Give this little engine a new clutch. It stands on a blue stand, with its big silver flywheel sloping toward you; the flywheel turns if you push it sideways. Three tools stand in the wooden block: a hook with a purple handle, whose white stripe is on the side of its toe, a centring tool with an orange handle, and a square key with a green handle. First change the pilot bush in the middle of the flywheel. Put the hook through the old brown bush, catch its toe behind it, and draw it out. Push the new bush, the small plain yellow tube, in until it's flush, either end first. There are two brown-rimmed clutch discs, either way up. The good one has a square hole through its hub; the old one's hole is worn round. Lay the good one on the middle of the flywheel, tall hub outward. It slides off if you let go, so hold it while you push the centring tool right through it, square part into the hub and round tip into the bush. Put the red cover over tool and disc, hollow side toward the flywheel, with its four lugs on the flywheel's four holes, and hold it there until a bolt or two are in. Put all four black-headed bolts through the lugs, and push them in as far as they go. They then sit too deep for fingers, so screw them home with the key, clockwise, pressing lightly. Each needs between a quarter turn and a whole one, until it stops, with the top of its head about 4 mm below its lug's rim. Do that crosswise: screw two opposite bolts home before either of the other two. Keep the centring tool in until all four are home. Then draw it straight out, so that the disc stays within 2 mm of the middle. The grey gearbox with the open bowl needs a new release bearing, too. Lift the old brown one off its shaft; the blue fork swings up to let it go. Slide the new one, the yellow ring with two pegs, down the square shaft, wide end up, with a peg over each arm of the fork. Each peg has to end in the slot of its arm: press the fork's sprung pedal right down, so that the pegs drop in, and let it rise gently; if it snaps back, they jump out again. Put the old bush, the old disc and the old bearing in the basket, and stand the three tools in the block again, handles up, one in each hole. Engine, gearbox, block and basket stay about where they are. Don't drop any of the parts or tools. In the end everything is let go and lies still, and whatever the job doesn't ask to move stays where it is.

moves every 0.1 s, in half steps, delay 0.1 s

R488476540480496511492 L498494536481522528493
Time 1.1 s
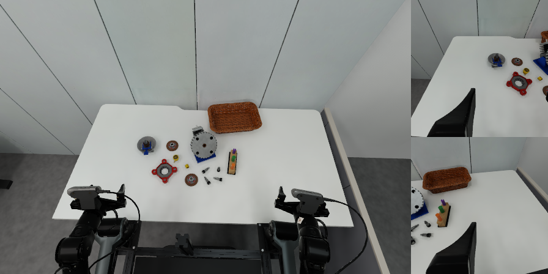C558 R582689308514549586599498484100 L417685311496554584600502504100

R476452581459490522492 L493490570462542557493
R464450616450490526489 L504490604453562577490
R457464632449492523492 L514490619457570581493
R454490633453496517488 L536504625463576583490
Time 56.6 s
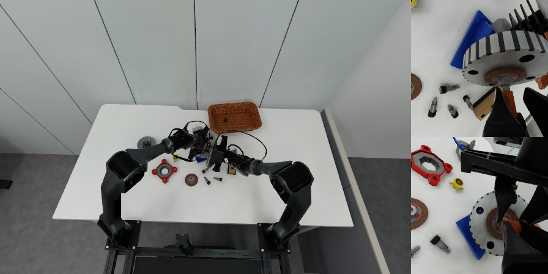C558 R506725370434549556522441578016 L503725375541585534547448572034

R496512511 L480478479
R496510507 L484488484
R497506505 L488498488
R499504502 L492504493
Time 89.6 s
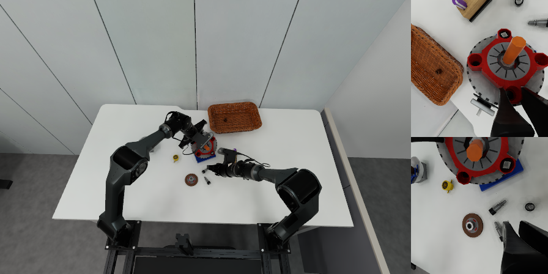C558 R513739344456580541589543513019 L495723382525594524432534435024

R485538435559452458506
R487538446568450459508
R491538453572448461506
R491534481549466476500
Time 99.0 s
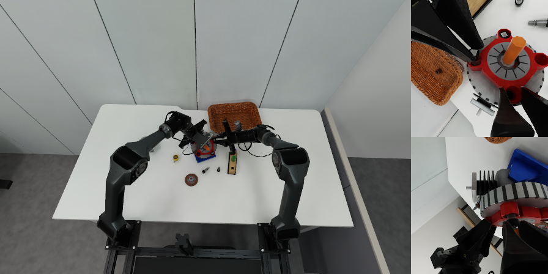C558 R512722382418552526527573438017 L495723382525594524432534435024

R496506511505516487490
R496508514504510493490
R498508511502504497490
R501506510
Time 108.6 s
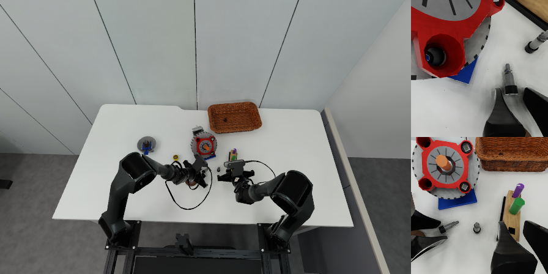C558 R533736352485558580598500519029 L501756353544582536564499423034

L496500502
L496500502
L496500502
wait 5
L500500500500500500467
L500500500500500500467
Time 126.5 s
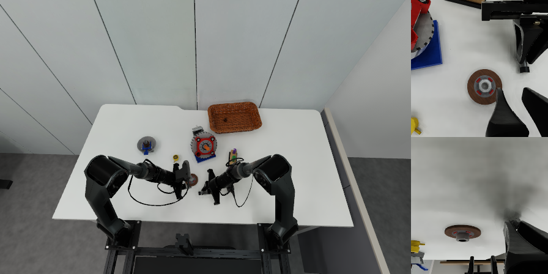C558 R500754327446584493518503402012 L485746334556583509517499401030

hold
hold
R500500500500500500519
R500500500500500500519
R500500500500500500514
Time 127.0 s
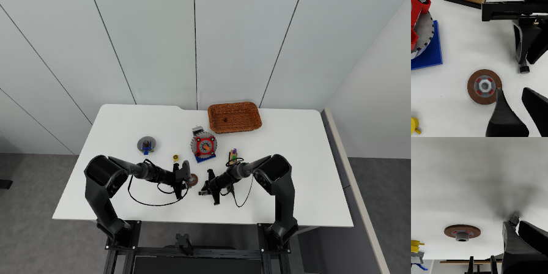C558 R500754327446584493518503402029 L485746334556583509517499401030

hold
hold
hold
R502472504 L520502466
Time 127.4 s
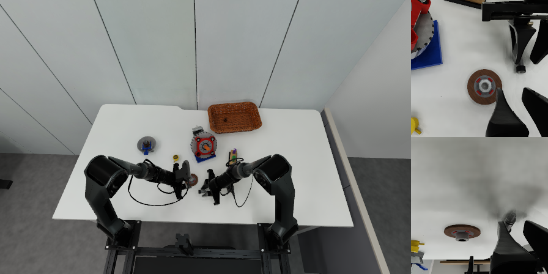C558 R500754327446584493518503402029 L485746334556583509517499401030

R504444505 L540506428
R532434533511474490500 L546520437501500498500
R557436561524446479500 L542530469
R583446588534424469500 L524526495
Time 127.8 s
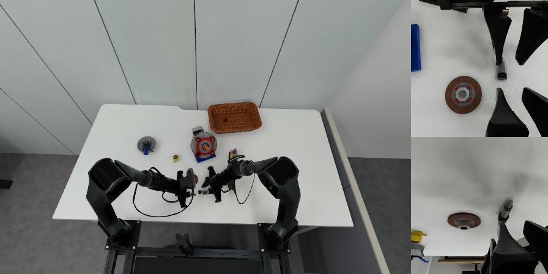C558 R503746331449586490529506404029 L491748325556583509518499402030

R598452597537416464500 L513514501
R604454600538414462500 L511502504
R605454601537414461500 L510500503
R605458601537412461500 L510500503
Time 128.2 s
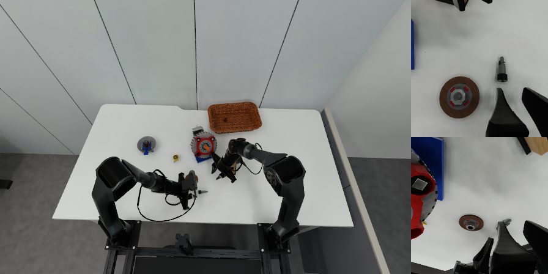C558 R518738346471595490571514431029 L492750325555583510519499402030

R605460601537412461500 L510500503
R597468596533416464500 L510498503
R588474591532422465500 L505498503
R559502562523448476500
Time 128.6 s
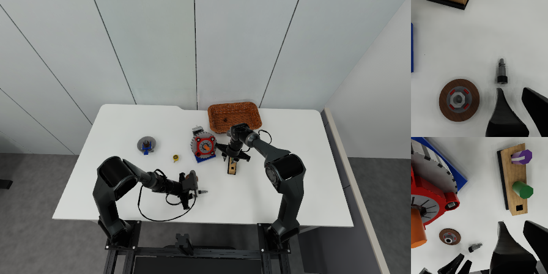C558 R533733360493600499596507474029 L493750325556583509518499402030

R532526540514474488500
R512526523507490495500
R504518516505496499500
R502506513
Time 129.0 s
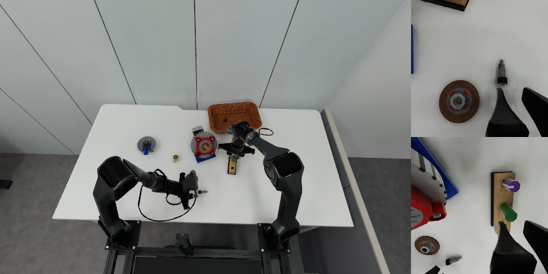C558 R537736363498600501599502485029 L493750325556582509517499402030

R502502513
R502502513
R503500511
R501500510
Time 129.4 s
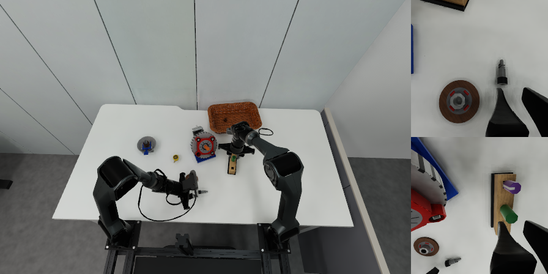C558 R537736364498600502599502485029 L493750325556582509517499402030

R500500507
hold
hold
hold
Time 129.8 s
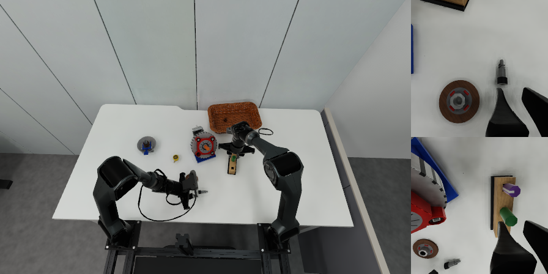C558 R538736365498600503599502486029 L493750325556582509517499402030

hold
R501512503 L505510507500508500500
R502526504500498500500 L511518516500514500500
R502536504 L517524515500514500500
R503542499 L523526509500510500500
R501536498 L517522503
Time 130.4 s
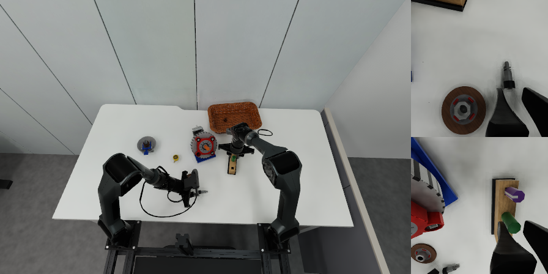C558 R538741365498600503599503487029 L495754328556582506512499401030

R501530498 L509516501
R501518498 L504508498
R502510497 L504502498
R502504497 L504500498
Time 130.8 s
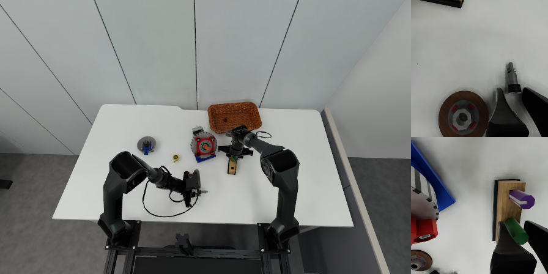C558 R538744366498600503599503487029 L496756328556583505511499401030

R500502496 L504498498
R500502496 L502498497
R500502496 L502500497
R500502496
R502502497
hold
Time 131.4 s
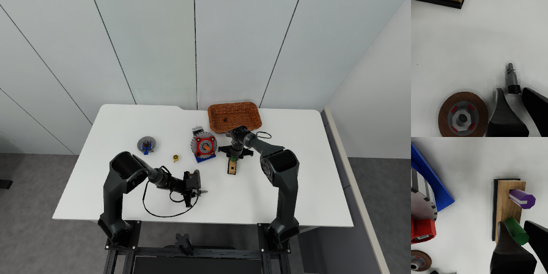C558 R538745365498600503599502487029 L496756328556582505511499401030

hold
hold
hold
L500500500500500500470
L500500500500500500470
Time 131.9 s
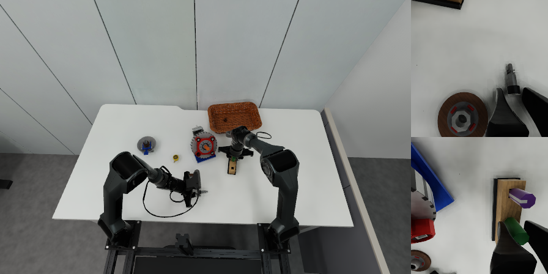C558 R538745365498600503599502487029 L496756328557582505510499401016

L500500500500500500484
L498500499500500500485
L500500500500500500485
L496474502
L491450507
L490438524497468505490
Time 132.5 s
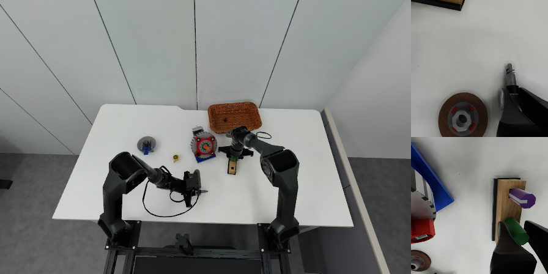C558 R538745365498600503599502487029 L497753327557582505510499401016

L489440542497434510490
L492442553489410507490
L494440554482400503490
L497438552473398495490
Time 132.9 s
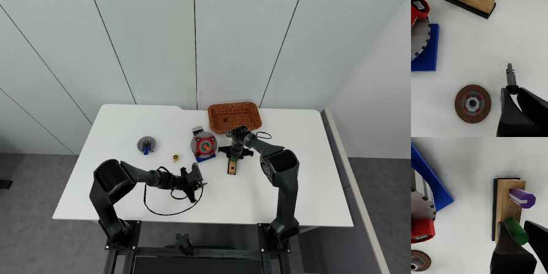C558 R538745365498600503599502487029 L496744334548585522547497412016

L498436547468400491490
L501438542462402485490
L500440539460404481490
L501442538455406478490
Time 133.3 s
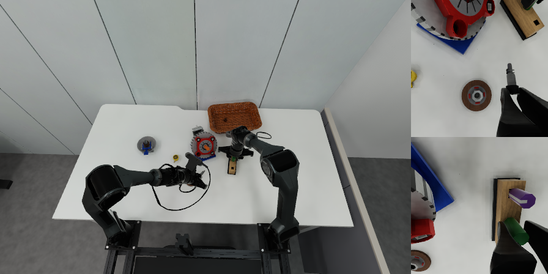C558 R538745365498600503599502487029 L496734341538587531585479452016

L500446535450408478490
L500448535446414478490
L498452536441418477490
L498462536435426476490
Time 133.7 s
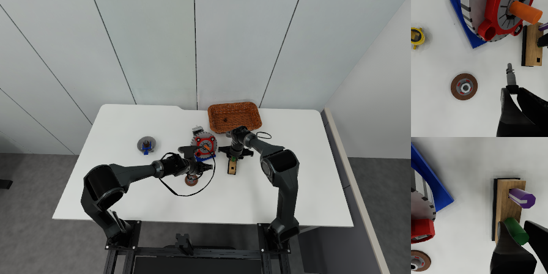C558 R538745365498600503599502487029 L498726347536590524592461506016

L497470533432430474490
L496476535428438472490
L498478536428442469490
L498494536450462478490
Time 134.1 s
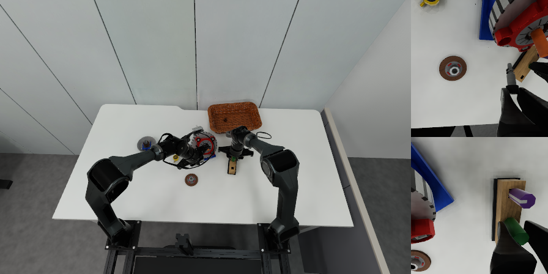C558 R538745365498600503599502487029 L498722354545589505574460554016

L497510533472482488490
L496514523489496496490
L493512517
L493506512
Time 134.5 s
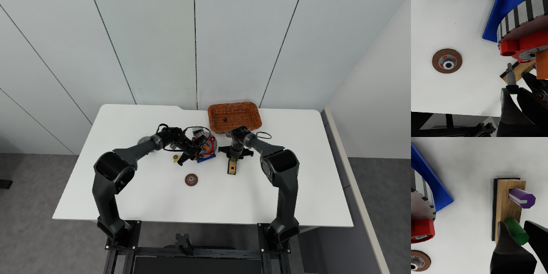C558 R538745365498600503599502487029 L498724359549587499567463565016

L493504512
L493502508
L495498504
L496496502
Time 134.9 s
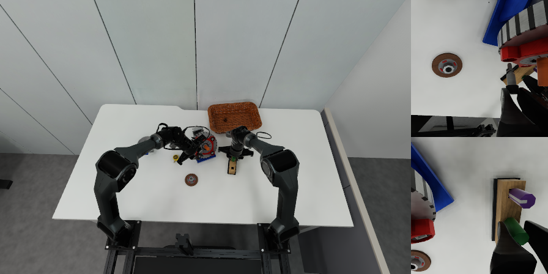C558 R538745365498600503599502487029 L498726360549587499567463564016

L496494502
L496494502
L496494502
L497496501
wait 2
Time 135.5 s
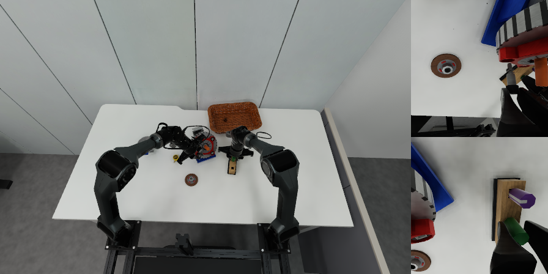C558 R538745365498600503599502487029 L497725360549587499567463564016

hold
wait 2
L498498499497492501490
L497500498493486500490
L495504501493488500490
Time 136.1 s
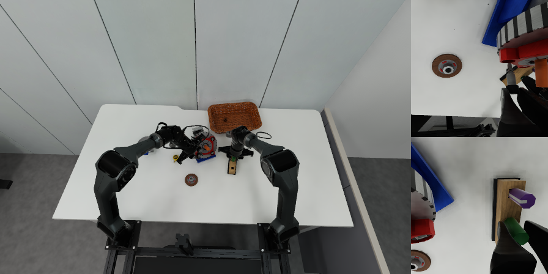C558 R538745365498600503599502487029 L497725360549587499565464567016

L494508506496494500490
L494508506
L495512509
L496512511
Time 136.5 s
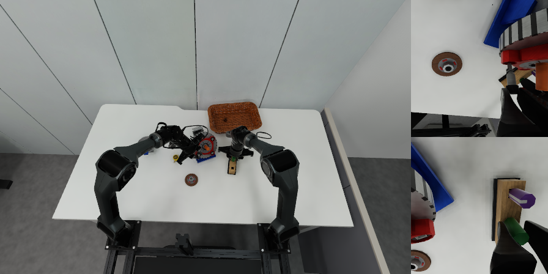C558 R538745365498600503599502487029 L496726361550587499563465569016

L497510510
L497510510
L497512510
L496510507
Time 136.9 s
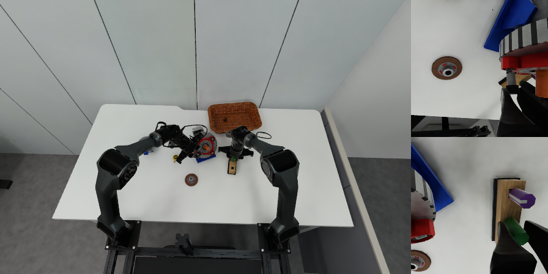C558 R538745365498600503599502487029 L496727362550587498563465569016

L495510509
L495510513
L494510515
L495510513
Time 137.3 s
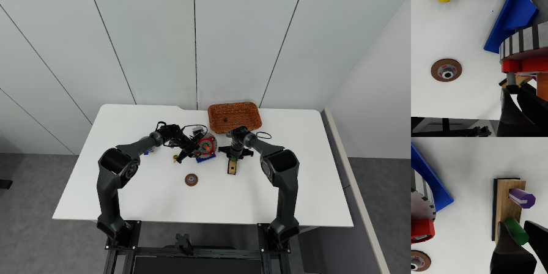C558 R538745365498600503599502487029 L496729364550587498564465569016

L495512513
L496512511
L497512510508496507490
L499510506514492513490
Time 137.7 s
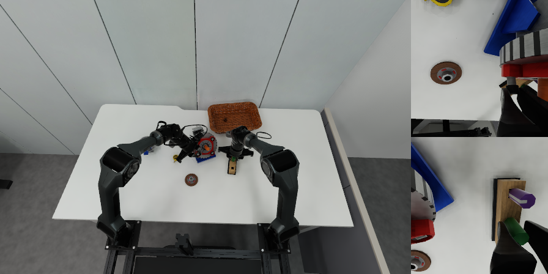C558 R538745365498600503599502487029 L496730365550587497564466569016

L500510504519488518490
L501510503521488519490
L500510504522488518490
L500510504522488518490
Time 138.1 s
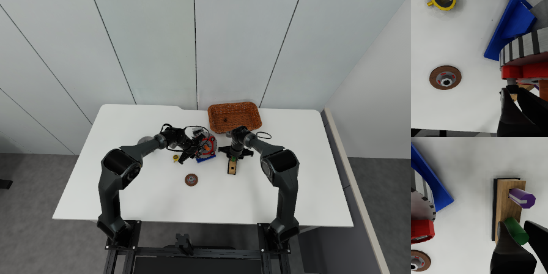C558 R538745365498600503599502487029 L496731364541591508563466569016

L498512508516492512490
L495514513510496506490
L494512510505498503490
L493512508
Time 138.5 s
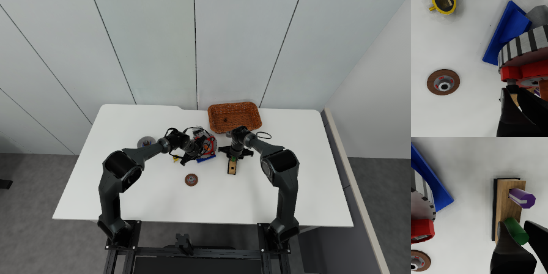C558 R538745365498600503599502487029 L497732365536592514563465569016

L494508506503498502514
L495506504503500502508
L495506504502500501505
L495506504
